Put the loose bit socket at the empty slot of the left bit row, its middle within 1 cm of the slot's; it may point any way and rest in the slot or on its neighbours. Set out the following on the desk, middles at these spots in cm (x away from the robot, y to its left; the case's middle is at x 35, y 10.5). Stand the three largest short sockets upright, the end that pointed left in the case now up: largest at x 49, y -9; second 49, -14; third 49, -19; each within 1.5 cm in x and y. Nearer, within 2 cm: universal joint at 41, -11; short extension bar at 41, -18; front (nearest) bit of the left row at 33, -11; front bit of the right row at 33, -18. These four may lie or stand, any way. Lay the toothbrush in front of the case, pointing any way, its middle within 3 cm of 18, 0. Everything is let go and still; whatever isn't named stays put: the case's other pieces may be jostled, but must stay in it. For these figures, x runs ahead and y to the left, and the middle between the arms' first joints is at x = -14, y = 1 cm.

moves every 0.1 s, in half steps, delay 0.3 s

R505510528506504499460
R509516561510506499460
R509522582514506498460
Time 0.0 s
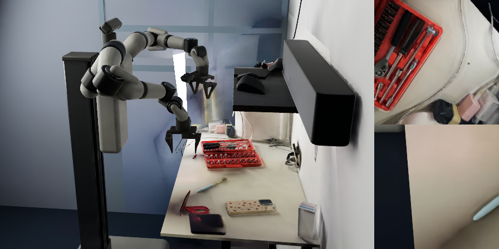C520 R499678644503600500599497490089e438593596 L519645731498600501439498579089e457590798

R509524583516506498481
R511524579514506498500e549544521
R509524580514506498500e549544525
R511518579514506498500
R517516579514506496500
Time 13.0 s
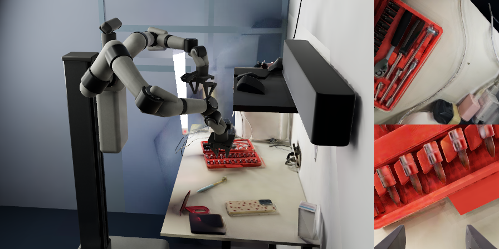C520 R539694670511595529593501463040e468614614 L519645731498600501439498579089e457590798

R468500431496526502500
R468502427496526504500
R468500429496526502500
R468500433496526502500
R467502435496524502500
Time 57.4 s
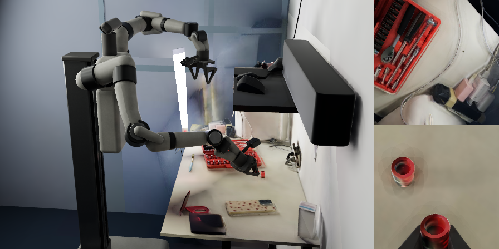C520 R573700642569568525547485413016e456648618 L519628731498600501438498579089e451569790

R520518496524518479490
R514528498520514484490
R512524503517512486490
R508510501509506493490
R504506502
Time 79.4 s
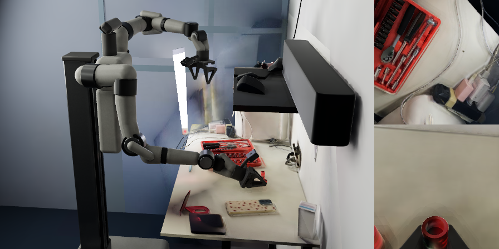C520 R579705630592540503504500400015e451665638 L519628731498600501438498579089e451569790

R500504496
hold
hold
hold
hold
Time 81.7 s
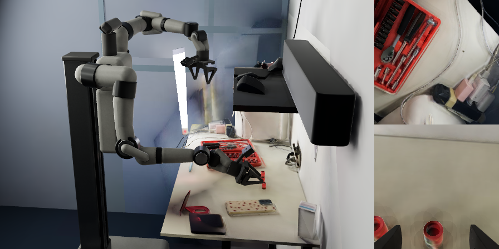C520 R574698630592540503503499400038e444667635 L519628731498600501438498579089e451569790

R463508548478468521500
R465502544478468519500
R470490541478470517500
R469494544478470517500
R467498546480468518500
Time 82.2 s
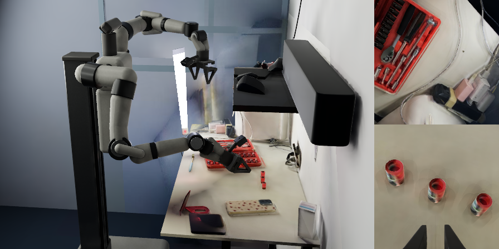C520 R563695641582555515526487404012e439664625 L519628731498600501438498579089e451569790

R466498542478470519500
R468494540478470517500
R469494544480470516500
R468496540478470519500
R468494540478470519500
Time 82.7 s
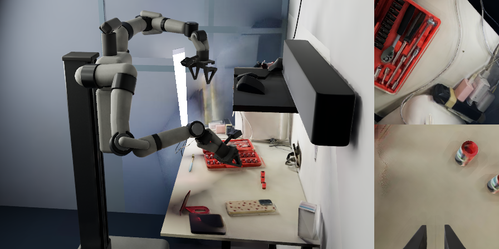C520 R555695653567570524553478418012e444655616 L519628731498600501438498579089e451569790

R472494537478470517500
R472496535478472517500
R469500534478472519500
R472498537478472519500
R475492543480472516500
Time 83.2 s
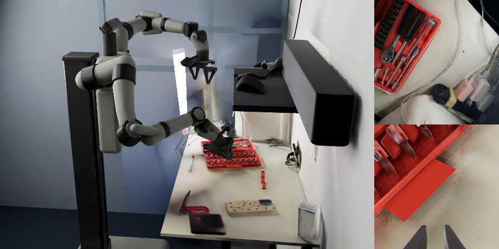C520 R547694667547584527577476441012e453643612 L519628731498600501438498579089e451569790

R475490547480472516500
R473492543480472516500
R473494543480472516500
R473494545480470516500
R473494545480470518500
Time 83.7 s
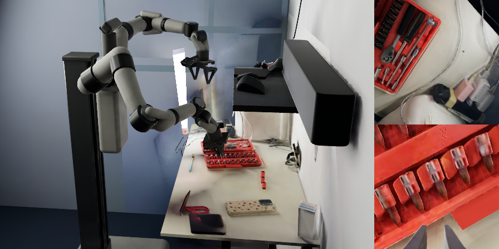C520 R538696678526595520593482468012e464630616 L519628731498600501438498579089e451569790

R477492545482474516500
R482494540485476512500
R483498532489480509500
R488508519491488507500
R493516509494494505500
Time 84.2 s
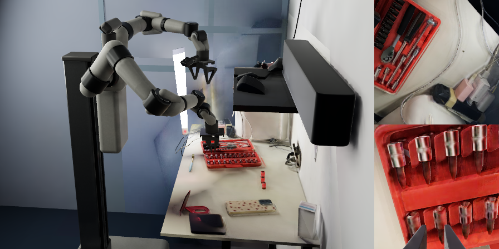C520 R530696688507600507600494493012e475619625 L519628731498600501438498579089e451569790

R492518505496496504500
R492516503
R492514505498496504500
R492514505498496504500
R490514503
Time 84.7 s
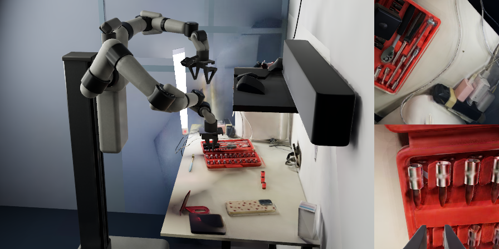C520 R529697692503600502600497502012e478616631 L519628731498600501438498579089e451569790

R490514503496498502500
R492514503
R494508501
R496504498
R496504496
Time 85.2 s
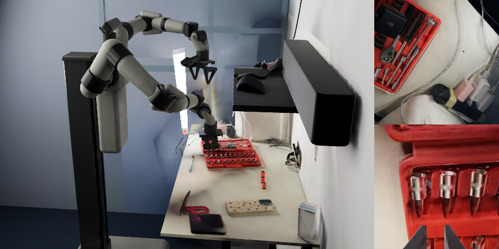C520 R528700694502600500600498504012e479617633 L519628731498600501438498579089e451569790

R496504496
R496504496
R496504496
R498502498
hold
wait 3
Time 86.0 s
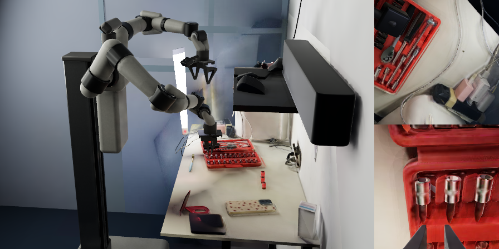C520 R528701694501600500600499505012e479617634 L519628731498600501438498579089e451569790

R496504498500498502500
R494508497
R494510497
R496508496
R500508496
R502508496
R500508496
R500508498
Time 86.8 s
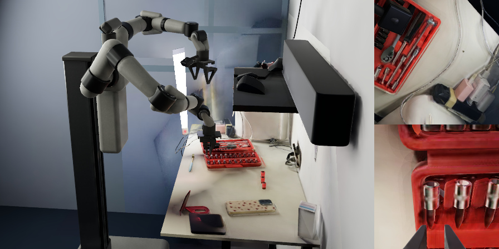C520 R526702694499600500600501506012e479618633 L519628731498600501438498579089e451569790

R500506498
R498506496
R498506496
R498506496
R498502496
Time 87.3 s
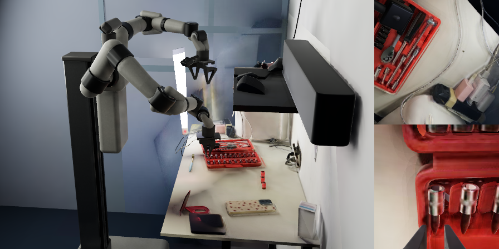C520 R525704694499600500600501506012e478619633 L519628731498600501438498579089e451569790

R494502497
R496504496
R498508498
R498510498
R498510500
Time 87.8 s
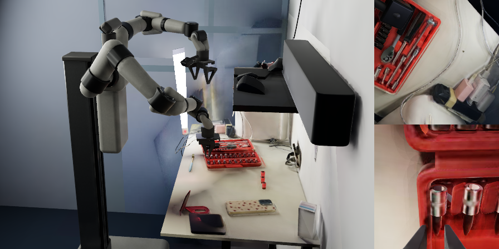C520 R525704694500600500600500506012e478619633 L519628731498600501438498579089e451569790

R498512498
R498516498
R498514498
R496508500
R494504503
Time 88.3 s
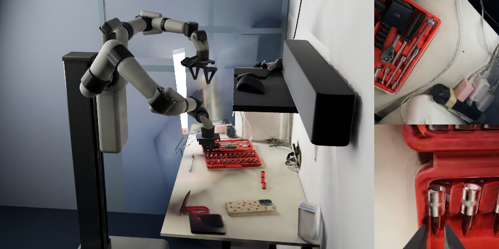C520 R525705693500600500600500505012e478620633 L519628731498600501438498579089e451569790

R496504502
R496504502
R496504502
R496504502
R494504503
R496504502
R496502502
R496502502
R496504502
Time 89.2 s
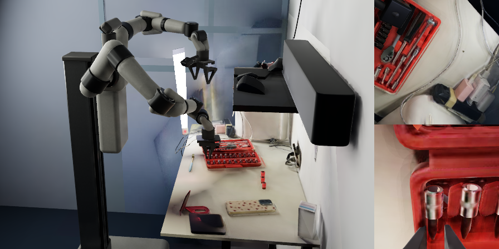C520 R525706693500600500600500505012e478621633 L519628731498600501438498579089e451569790

R496508502
R496506502500498500488
R496504500500498500488
hold
hold
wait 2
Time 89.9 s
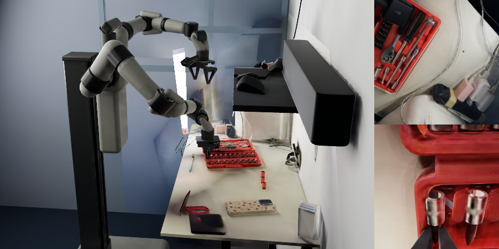C520 R525707693500600499600500506004e478621633 L519628731498600501438498579089e451569790

R498484502
R496472502
R506448477500502500496
R517428454500506500496
R530452428498510500496
R536480422498510498496
R524500425500508500496
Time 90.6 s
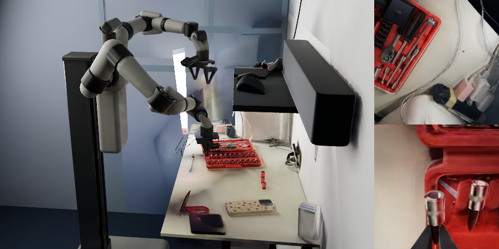C520 R524701692499600500600501507004e477618631 L519628731498600501438498579089e451569790

R522504423500508502496
R527502421500510502496
R527502421498510500496
R526502423498510502496
R526502425500510502496
